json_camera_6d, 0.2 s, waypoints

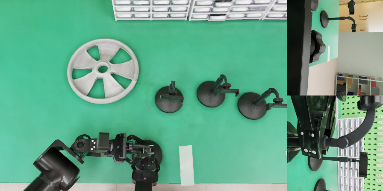R 13 189 864, 9 -85 52, 100 8 -4, 16. L 18 177 809, 99 7 15, -1 93 -37, 16. Camera 947, -1 -36 -93
{"right": {"position": [0.013, 0.189, 0.864], "rotation": [0.009, -0.523, -0.852, 0.996, 0.080, -0.038], "gripper": 0.016}, "left": {"position": [0.018, 0.177, 0.809], "rotation": [0.161, -0.361, -0.919, -0.010, 0.930, -0.367], "gripper": 0.016}}

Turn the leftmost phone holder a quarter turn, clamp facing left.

{"right": {"position": [0.009, 0.188, 0.866], "rotation": [0.007, -0.517, -0.856, 0.996, 0.080, -0.040], "gripper": 0.000}, "left": {"position": [0.016, 0.172, 0.813], "rotation": [0.165, -0.356, -0.920, -0.003, 0.933, -0.361], "gripper": 0.001}}
